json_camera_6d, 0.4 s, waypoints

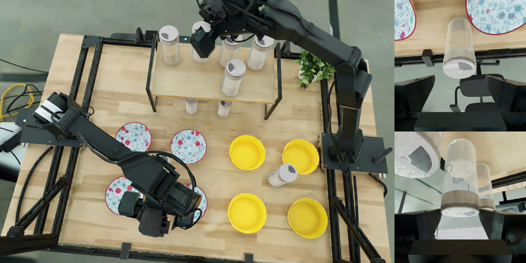R 12 -288 770, -62 -19 76, -57 77 -27, 56. L -106 246 739, -10 75 66, 98 17 -5, 79. Camera 926, 2 -32 -95
{"right": {"position": [0.012, -0.288, 0.770], "rotation": [0.536, 0.603, 0.591, -0.573, 0.774, -0.271], "gripper": 0.056}, "left": {"position": [-0.106, 0.246, 0.739], "rotation": [0.150, -0.641, 0.753, 0.984, 0.173, -0.049], "gripper": 0.079}}

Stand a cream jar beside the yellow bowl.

{"right": {"position": [0.016, -0.193, 0.729], "rotation": [0.648, 0.333, 0.685, -0.155, 0.938, -0.309], "gripper": 0.015}, "left": {"position": [-0.081, 0.180, 0.721], "rotation": [-0.233, -0.614, 0.754, 0.963, -0.256, 0.088], "gripper": 0.080}}
